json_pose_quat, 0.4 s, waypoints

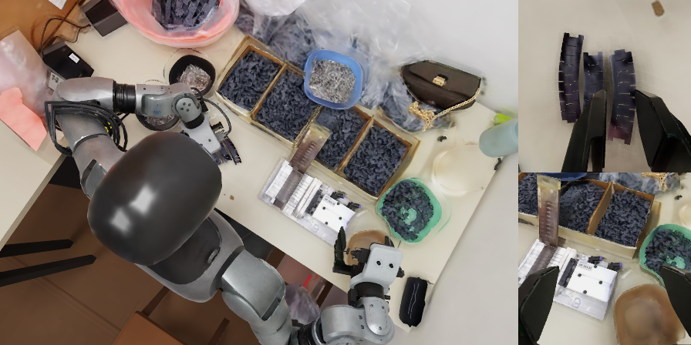R 173 -279 185, 74 32 -59, 37 -93 -5, 82. L 162 99 29, -24 -45 -86, -89 46 0, 21. Camera 83 -95 848, 12 8 -99, 56 -83 0
{"right": {"position": [0.173, -0.279, 0.185], "rotation": [0.105, -0.877, -0.156, -0.443], "gripper": 0.082}, "left": {"position": [0.162, 0.099, 0.029], "rotation": [0.226, 0.503, -0.823, 0.136], "gripper": 0.021}}

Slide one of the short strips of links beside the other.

{"left": {"position": [0.165, 0.099, 0.023], "rotation": [0.244, 0.496, -0.820, 0.150], "gripper": 0.000}}
